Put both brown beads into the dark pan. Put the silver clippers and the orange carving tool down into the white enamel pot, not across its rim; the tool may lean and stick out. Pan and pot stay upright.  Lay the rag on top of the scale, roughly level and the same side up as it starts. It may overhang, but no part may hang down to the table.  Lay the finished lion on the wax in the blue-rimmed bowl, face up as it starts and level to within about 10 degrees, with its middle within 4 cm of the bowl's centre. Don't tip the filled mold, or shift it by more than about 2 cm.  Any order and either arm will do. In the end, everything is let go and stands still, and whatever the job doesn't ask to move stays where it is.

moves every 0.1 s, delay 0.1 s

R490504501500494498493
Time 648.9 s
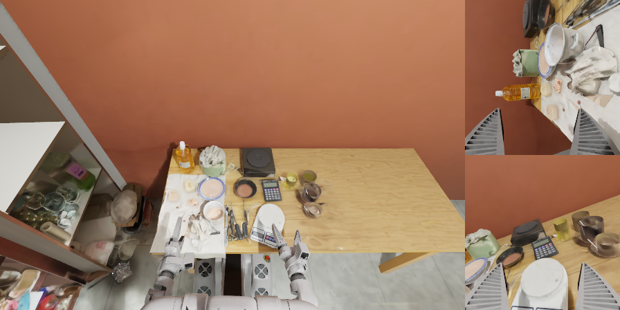C550 R566762350499536593594531489119e562727186 L439765351501537593498593463119e450726187

R480508501499489496493
R464515502498481493481
R452519503498474491484
R447520503498471491477
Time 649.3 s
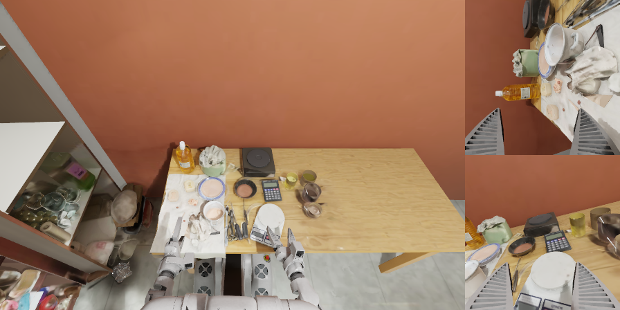C550 R556767351483538591597524508099e571730189 L439765351501537593498593463119e450726187

R447520504498471490484
R447520504499471490478e559522552
R447519505499470490485e558520563
R449519505499471489478
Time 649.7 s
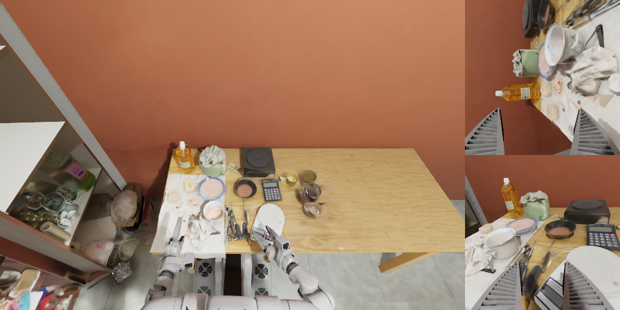C550 R534776351453545576588513546066e592738206 L439765351501537593498593463119e450726187

R451518505499472489485
R457515506500474491482
R464512509501477491489
R470510509501481492485
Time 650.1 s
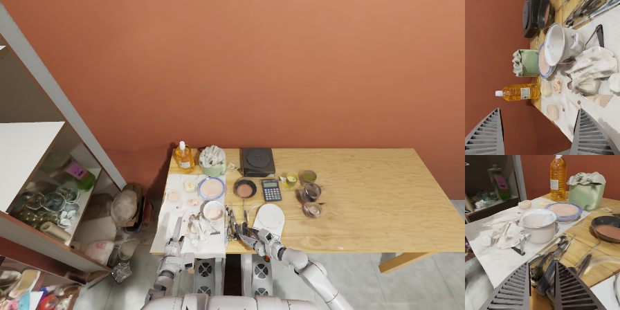C550 R513785351434555552565506576037e608743234 L439765351501537593498593463119e450726187

R475507511501483493490
R475508512501488493493
R476508515501494493500
R475507515501498494500
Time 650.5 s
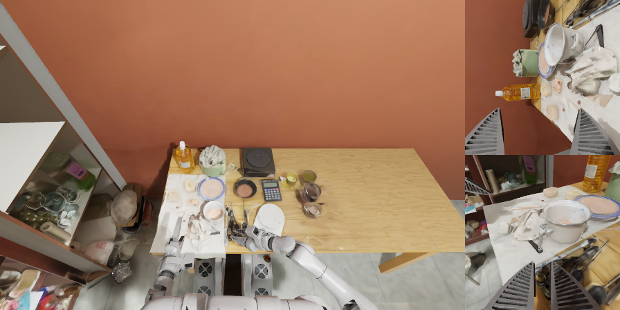C550 R500792351430562535547503588023e610746257 L439765351501537593498593463119e450726187

R474508514500500495500
R480505511500500497500
R487501509501500498500
R495501506
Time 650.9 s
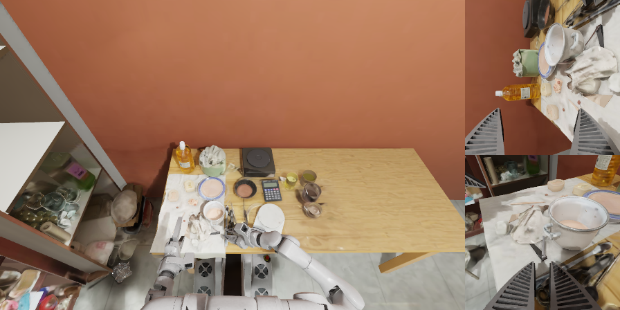C550 R491796354434567533545501589022e602752268 L439765351501537593498593463119e450726187

R499499504
R500500502
hold
hold
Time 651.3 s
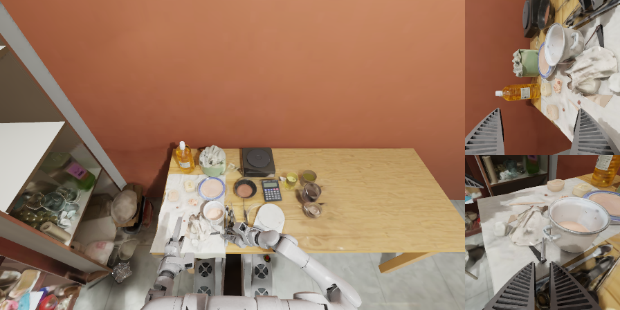C550 R490796355434567533546501589022e600753270 L439765351501537593498593463119e450726187

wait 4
R489505507
R478511513500501500500
R472511519
R470511520500502501500
R480508515
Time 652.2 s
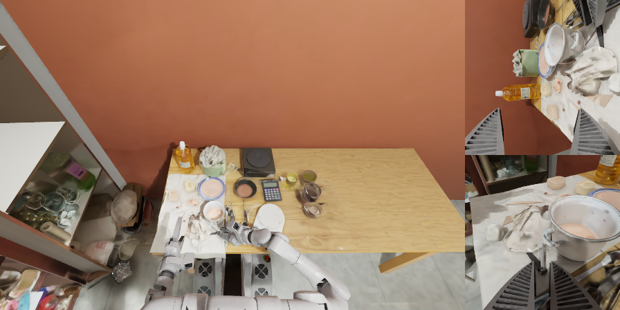C550 R482802359435568534547501588022e593757274 L439765351501537593498593463119e450726187

R489506508
R495503504501500500493e501498505
R498499502501500500493e503497504
R501498502500500500489
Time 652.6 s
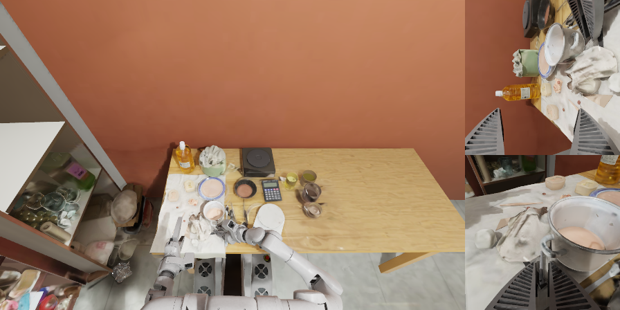C550 R478804362435568535547500588017e589758277 L439765351501537593498593463119e450726187

R500499500500500501490
R500500500500500501494
R500500499499500501495
R500500499499500500495
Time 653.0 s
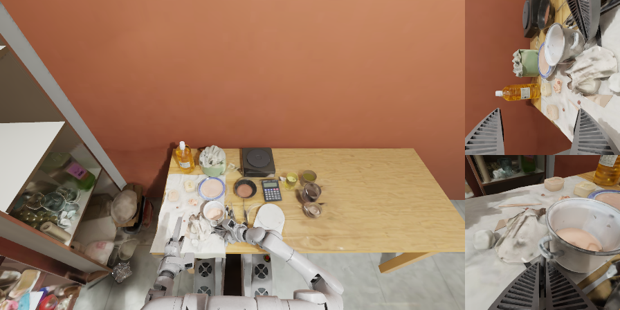C550 R478804363435567535548500588007e590758278 L439765351501537593498593463119e450726187

R500500499500500500495
hold
hold
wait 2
R506495491500497499494
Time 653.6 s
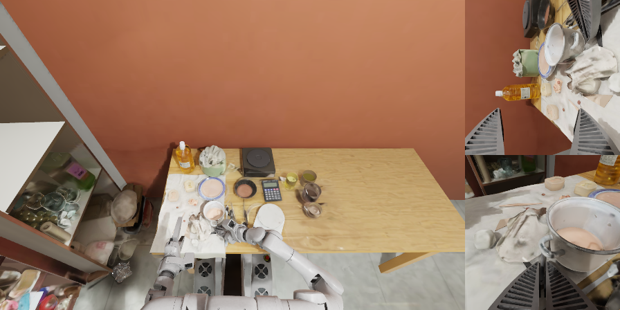C550 R478804362435567535547500588007e590757278 L439765351501537593498593463119e450726187

R512491482499495498494
R515472482498491496494
R513455484498488494494
R508446500501488494494
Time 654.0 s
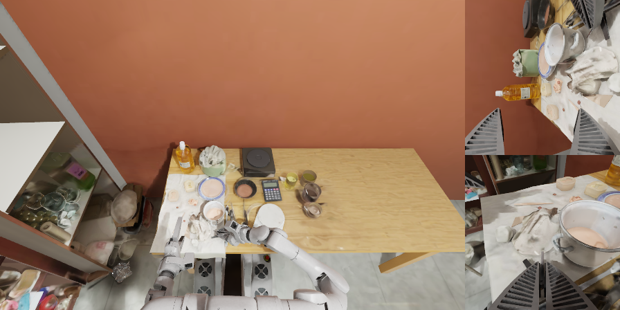C550 R481796355434570526538502592007e594753283 L439765351501537593498593463119e450726187

R502447509501489495494e500464562
R494458527501490495494e498455565
R492470544502490495494
R487477552502491496494
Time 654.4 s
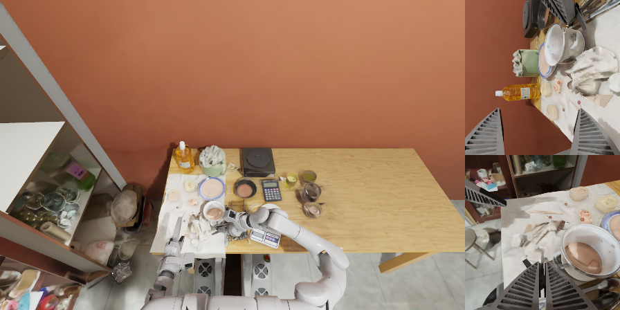C550 R481781357436576513522502597007e594740304 L439765351501537593498593463119e450726187

R485484554502491496494
R484489549501491497494
R484491547502492498494
R487502536502494497494
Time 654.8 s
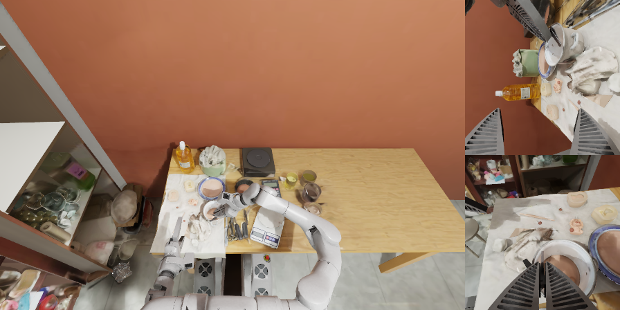C550 R476779375439579504509502600007e587726321 L439765351501537593498593463119e450726187

R489510527501496497494
R493526515500498496494
R496537507501500495494
R497534501500500496494
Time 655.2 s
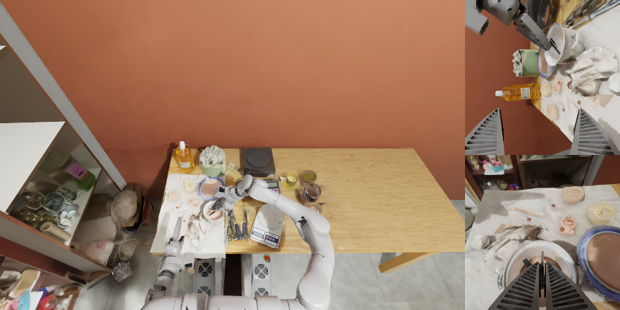C550 R473787385444583502505501600007e579723326 L439765351501537593498593463119e450726187

R498528499
R499521500
R500518499
R500511500
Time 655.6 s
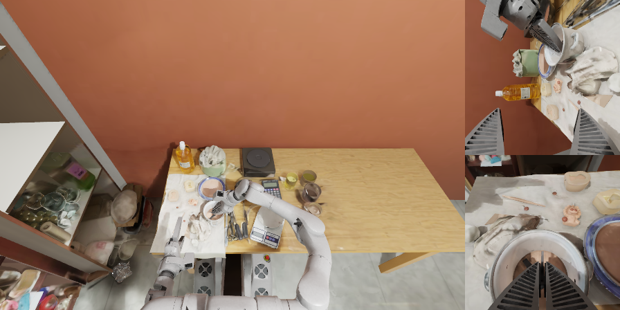C550 R473797385446584502505501600007e577726325 L439765351501537593498593463119e450726187

R500505500
hold
hold
R500501500501500499514 L501501500500499494500
R500501500501500499514 L501501501500498488500
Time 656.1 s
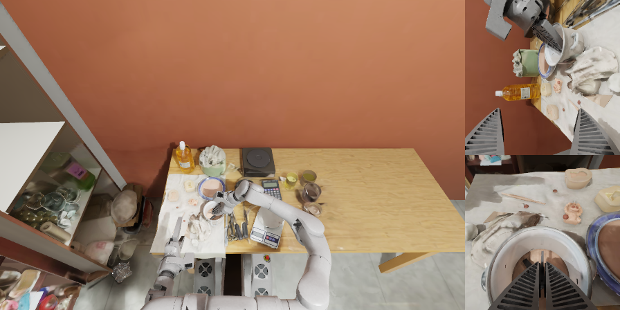C550 R473799385446584502505501600007e576727325 L439765351502536593500593464119e449726187

R500501500500500499512 L499503501500495480500e480500499
L500503501500494474500e475499498
R503488500500500502500 L502507500500495472500
R505475500500500505500 L501507500500494471500
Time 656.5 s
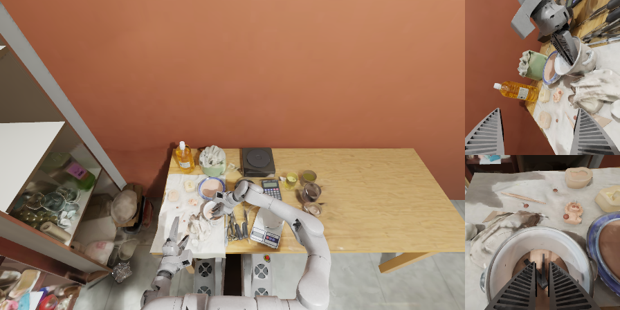C550 R472798384446584502505501600019e577727324 L440765352508534594532588465119e444726187

R511456499500500509500 L500506501500494471500e486501501
R516444497500500511500 L499506501500494471500e481499500
R536456488501504509500 L501508500499495471500
R552472479502507507500 L501507500499494471500
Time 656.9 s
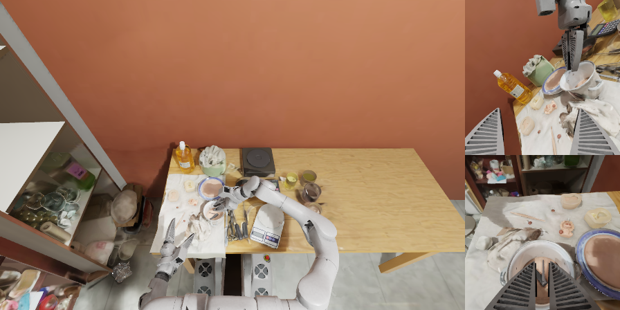C550 R477780383436576503505500600019e589724320 L441766352514529595569565469119e440727187

R566491472501510505500 L500506501500493471494e495502502
R571500469500511505500 L500505502500494470494e490501501
R572503466500511505500e562489419 L502508500499495470500
R572503466501511505500e557470413 L501506501500494471500
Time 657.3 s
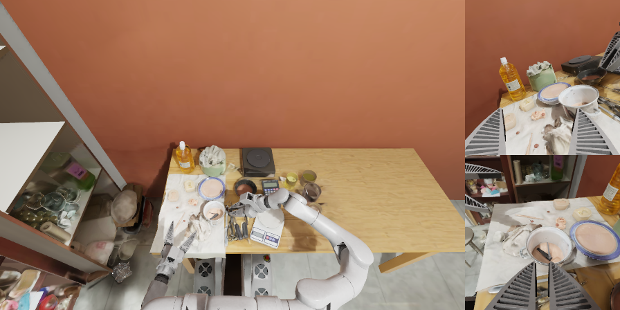C550 R501771374429569516519497598019e613722299 L441767353518522596593528476113e439728188

R553512469499507503500 L504511503495493480492e496502501
R537513477498504501500 L508517506490494488492e488501501
R525503487499504501500 L514518506486496496489
R522500491500504501500 L514518507484495501493
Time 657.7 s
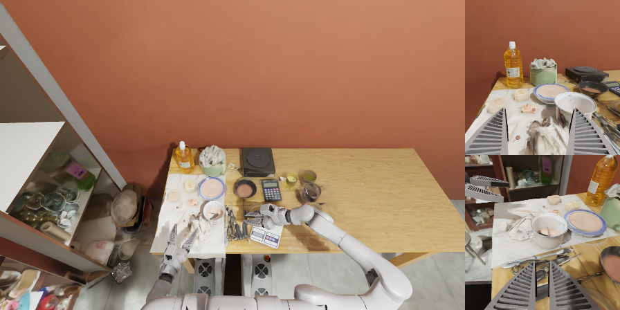C550 R520770365428565524528496596019e628712275 L444773354514528595599502485102e439731190

R520513479496503502500 L512514507486495502490
R522516474495503503500e497522460 L510513507487496501493e490533527
R528515472496504503500e491540451 L511514509489493501495e498535531
R535516471495506504500e487548444 L513514511492490501500
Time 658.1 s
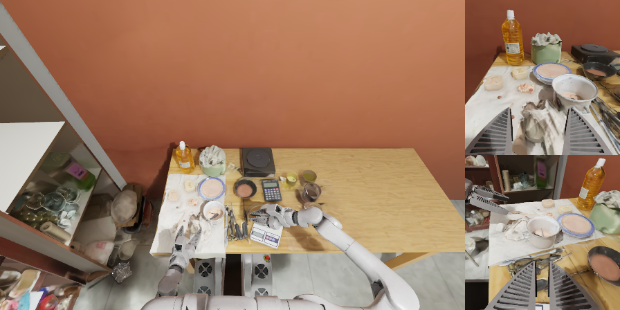C550 R526766364427563528530492595019e627714265 L449781356506548588600500492089e439740197

R545515467495509506500e483544434 L510513510495488500500
R546509467496509507500 L508513509497487500500
R553505465498509507500 L507511506498490500500
R561500466500510507500 L505509504498493500500
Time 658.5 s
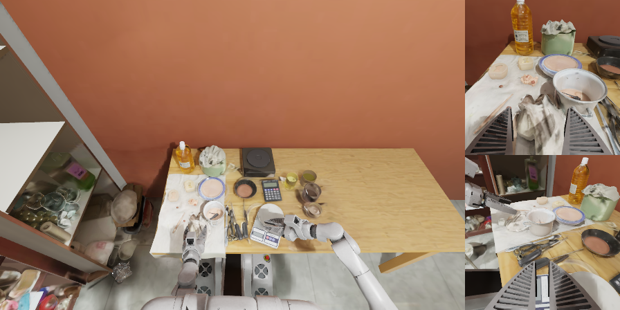C550 R545768354427559535540496592019e621728242 L453786360492554584600501509087e446749207

R562500466500511508500 L502505503499497500500
R562499468500511508500 L500502502e493504504
R553498473501509506500e487488460 Le490503502
R545499479501508505500e495482469
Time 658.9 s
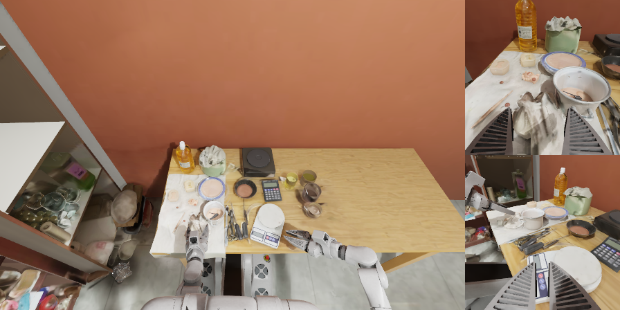C550 R570766341427551546552499585019e612732221 L454788360489555583599501513087e449751209

R530500484500505503500
R520500489500503502500
R509498495e502490493
R503497499e504490496
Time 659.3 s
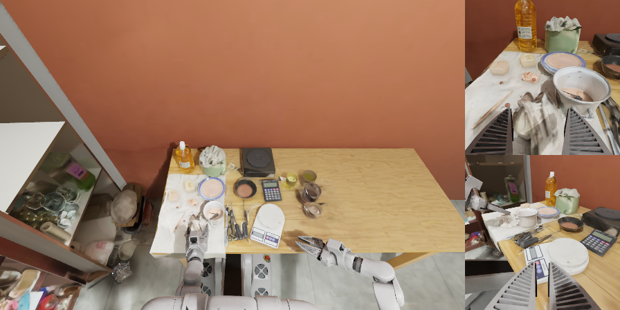C550 R581766336428548551558500582019e610728213 L454788361489555583599501513087e448751209

hold
hold
R501498501
R501498501
hold
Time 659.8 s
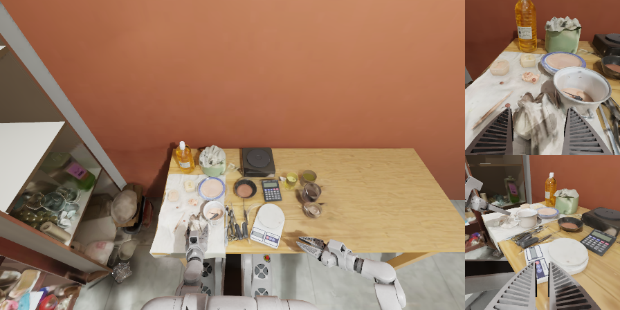C550 R581766335428548551558500582019e611726213 L454788361489555583599501513087e448752210

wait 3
L500508503
L499517507
L500525511
L500529513
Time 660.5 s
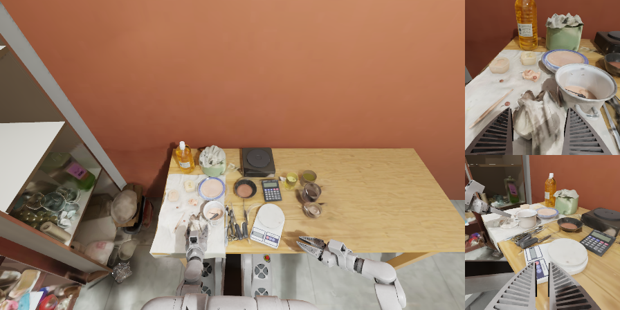C550 R581766335428547551558500582019e611726213 L453793362488555583599501513087e448752210

L501524510
L502517507e491504506
L502512504e489503504
L500510502
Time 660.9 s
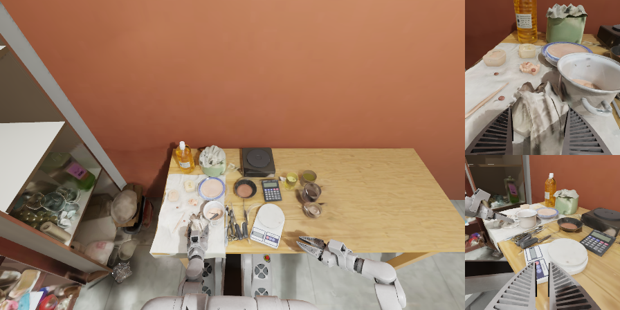C550 R581766335428547551558500582019e611726213 L453801366488555583599501513087e447754213

L501507501500500500495
L501504500500500500495
L501503499500500500490
L502503499500500500490
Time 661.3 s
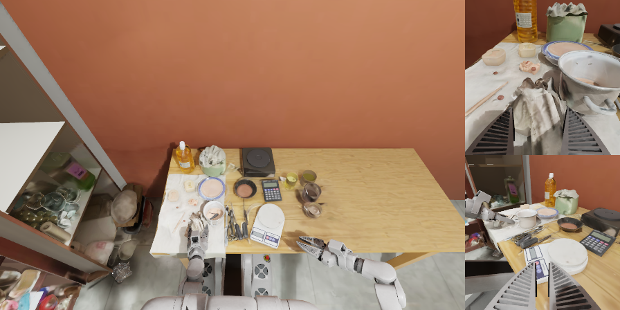C550 R581766335428547551558500582019e611726213 L453803366488554583599501513081e445754213

L501503498499500500490
L502504498499500500490
L502503498499500500490
L501503498499500500490
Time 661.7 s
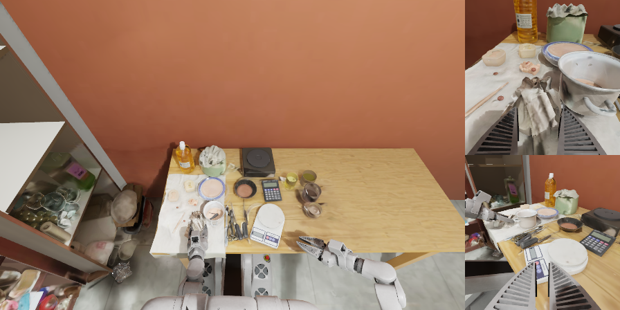C550 R581766335428547551558500582019e611726213 L453803367488554583599501513066e445754213

L501503498499500500490
L501503499499500500490
L500503499499500500490
L501503498499500500490
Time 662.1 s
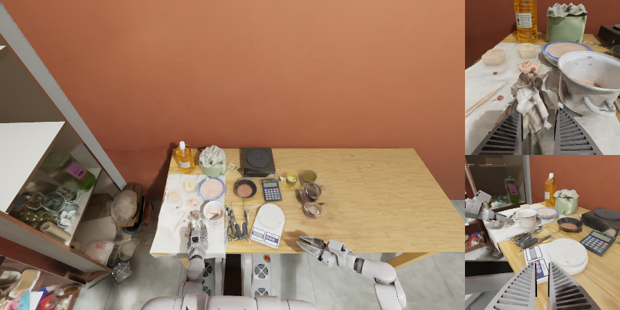C550 R581766335428547551558500582019e611726213 L453803367488554583599501514053e445754213

L501503498500500500490
L501504498499500500490
L501504498499500500490
L501504498499501500490
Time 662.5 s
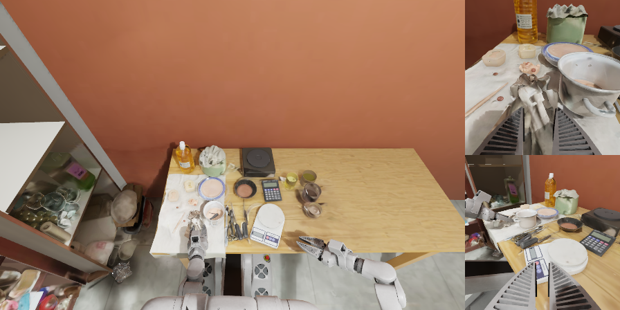C550 R581766335428547551558500582019e611726213 L453802367488554584599501514046e445754213

L501505497499501500490
L500505497499500500490
L500505497499500500495
L500505497499500500495
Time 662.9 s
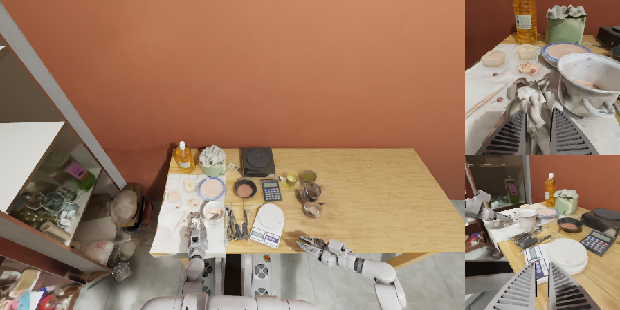C550 R581766335428547551558500582019e611726213 L453802367489553584599501513040e445754213

L500505497499500501495
L500505497499500501505
L500505497
L500505497
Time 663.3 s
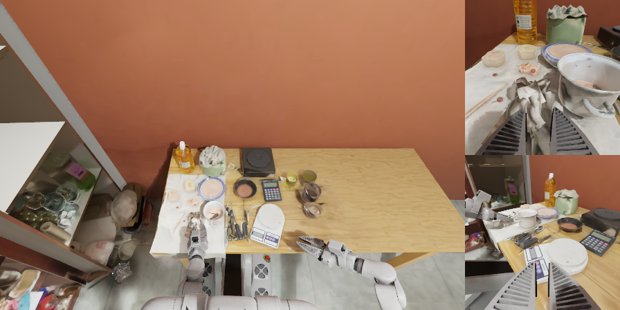C550 R581766335428547551558500582019e611726213 L453802367488553584599501513040e445754213

L500505497
L500505497
L500505497
L500505497
L499492495
L497479494500501500500
L494456493502503500500
L492441492503504501500
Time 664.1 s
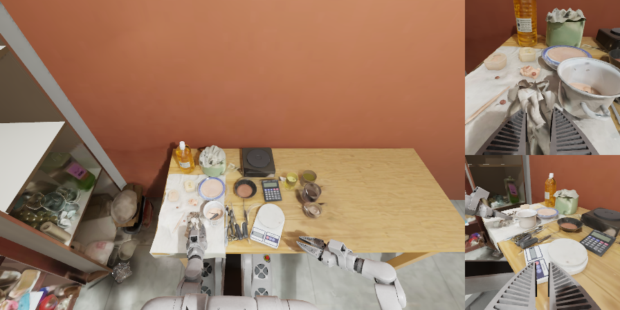C550 R581766335428547551558500582019e611726213 L453796365490554584599500512040e444754213

L505440495503508501500
L522446499503513501500
L540466507502522501500
L552486512502529500500
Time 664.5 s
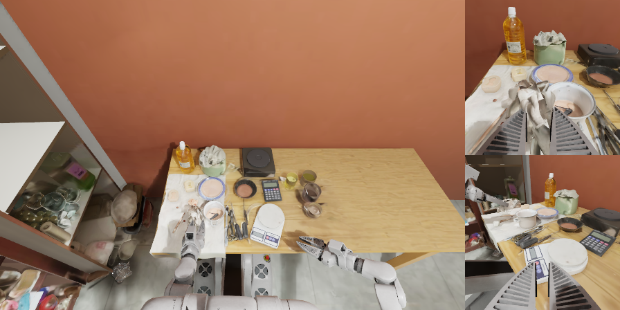C550 R581766335428547551558500582019e611726213 L458775364503551586600501496039e436755217

L556494514502531500500e459511544
L557498513501531501500e460510553
L555498514501531502500
L554498515501531502500
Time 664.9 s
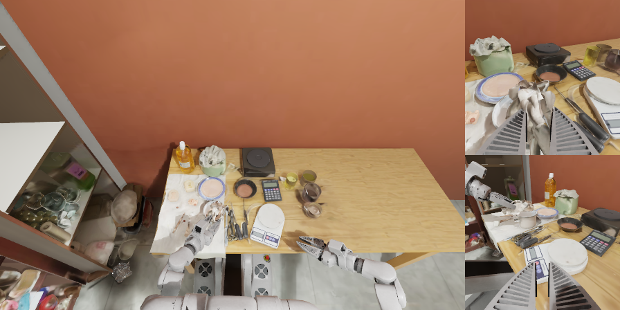C550 R581766335428547551558500582019e611726213 L483773367541550576588499453039e421760235

L555498517501523501500
L557497519502515501500
L563497517502510500500
L563497518502507501500
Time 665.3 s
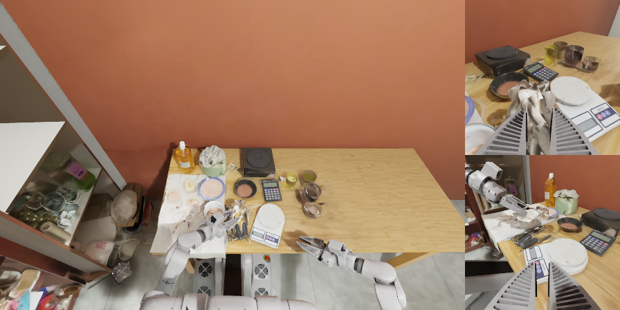C550 R581766335428547551558500582019e611726213 L509774371562551560569500428039e415761260

L563498518501506500500
L563499519501506500500
L557510519500503501500
L551519519500501502500e541502525
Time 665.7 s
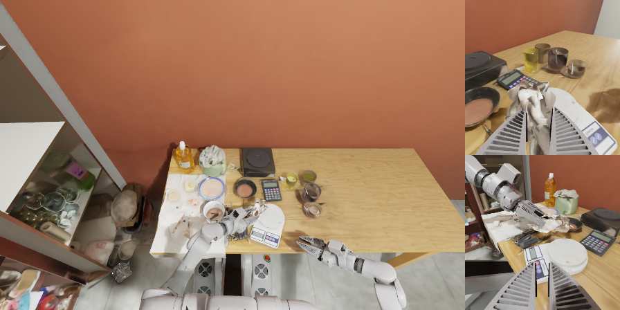C550 R581766335428547551558500582019e611726213 L535777376567552554562500422039e426762278

L536523514499501502500e532502513
L524522509498501502500
L513518505
L506514503
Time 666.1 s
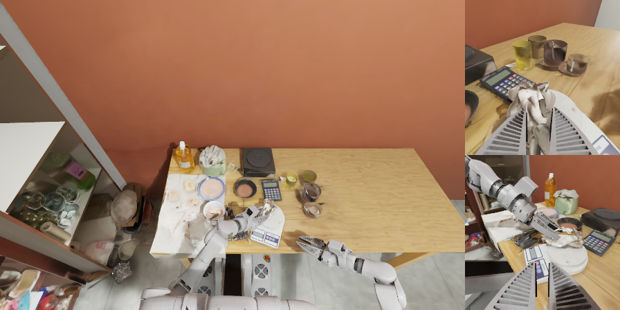C550 R581766335428547551558500582019e611726213 L548786380566555552561501421038e437763284

L502508501
L501504499
hold
hold
